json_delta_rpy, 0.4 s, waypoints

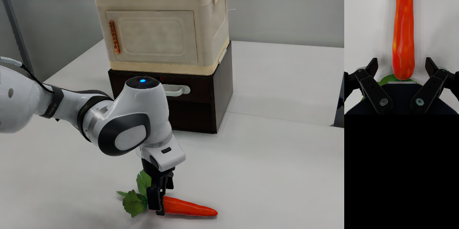R 597 -159 31, 0 -1 -100, -95 -30 1, 89. Camera 59 -615 751, 67 50 -55, 52 -84 -12

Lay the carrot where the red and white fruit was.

{"arm": {"position": {"x": -3.2, "y": 2.5, "z": -14.3}, "rotation": {"roll": 0.1, "pitch": -0.7, "yaw": 0.1}}}
